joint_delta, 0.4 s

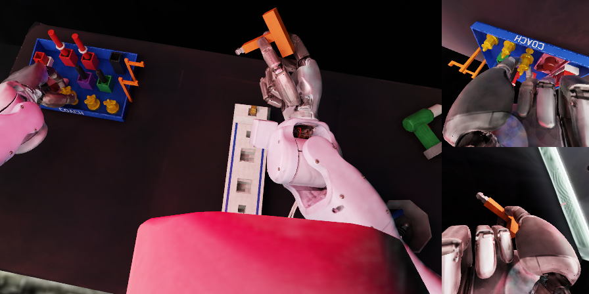R joints 37 -19 42 90 -40 -39 8, 555 10 279, 54 76 37, -79 30 53, 10, tips -46 -80 195, -45 -98 196, -28 -75 101, -8 -76 93, 11 -84 84. L joints 77 -63 -12 73 -64 -14 -24, 524 433 46, 24 -24 -94, 63 77 -4, 17, tips -45 83 193, -45 108 192, -28 79 96, -7 80 91, 13 87 82. Camera 172 37 790, 34 4 -94, 13 -99 0

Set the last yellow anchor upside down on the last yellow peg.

R500500500500500500500490t500500500i500500500 L493508499488503495507483r500500500
